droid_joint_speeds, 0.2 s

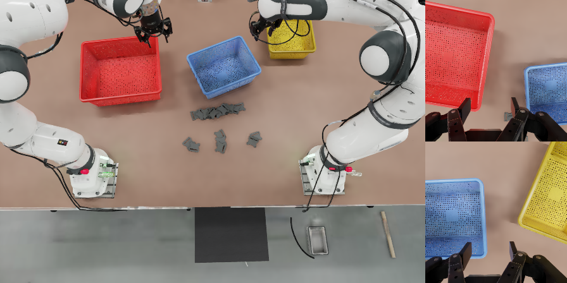R joints 15 9 13 -114 -1 123 6, 516 -253 237, -2 1 -100, 38 -92 -2, 62. L joints -15 1 -23 -117 0 119 -54, 444 195 287, -2 -2 -100, 30 -95 1, 67. Camera -249 -21 1128, 30 0 -95, -1 -100 0

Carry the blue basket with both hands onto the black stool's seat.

[0.07, 0.19, 0.01, 0.02, -0.07, 0.18, 0.08, 0.28, -0.13, 0.22, -0.08, 0.09, 0.14, 0.08, -0.36, 0.22]
